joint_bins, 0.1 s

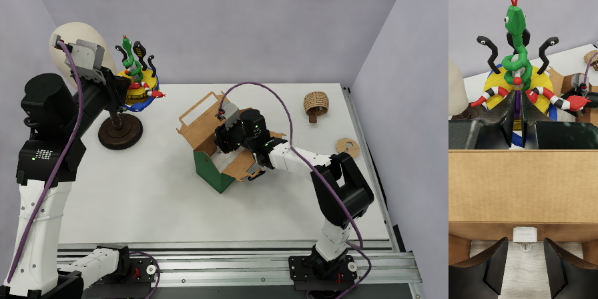R joints 32 103 64 13 -14 -7, 408 1 133, 60 68 -43, 75 -66 -1, 45. L joints -8 64 92 -30 13 0, 328 219 479, 93 -35 -5, -35 -94 1, 7. Camera -154 3 952, 53 -1 -85, -1 -100 1

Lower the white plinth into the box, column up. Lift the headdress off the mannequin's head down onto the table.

127 121 132 117 127 128 120 118 124 122 130 123 128 0
